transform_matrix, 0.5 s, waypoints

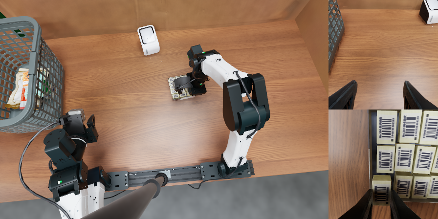R 356 -158 40, -3 13 -99, 99 11 -2, 19. L 225 269 183, 86 1 -50, 1 -100 -1, 51. Camera 20 -10 824, 32 -2 -95, -9 -100 -1
right matrix: -0.103 0.994 -0.030 0.356 0.986 0.106 0.126 -0.158 0.129 -0.016 -0.992 0.040; gripper: 0.019
left matrix: 0.504 0.009 0.864 0.225 -0.001 -1.000 0.011 0.269 0.864 -0.006 -0.504 0.183; gripper: 0.051

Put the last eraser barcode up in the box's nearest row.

right matrix: -0.105 0.994 -0.017 0.360 0.986 0.106 0.127 -0.158 0.128 -0.004 -0.992 0.041; gripper: 0.013
left gripper: 0.052
